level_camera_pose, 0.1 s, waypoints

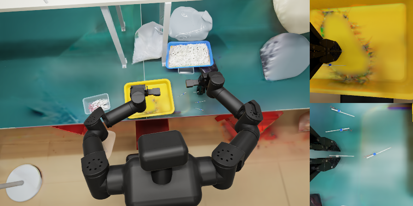R 305 1218 466, -1 100 0, -10 0 99, 18. L -97 1214 381, 1 100 0, 12 0 -99, 0. Camera 1231, -1 96 30, 100 1 0
R576804367499600500490500599018 L476804345501600500512500401000

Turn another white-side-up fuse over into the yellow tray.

R577805366499600500490500599002 L476804345500600500512500401014
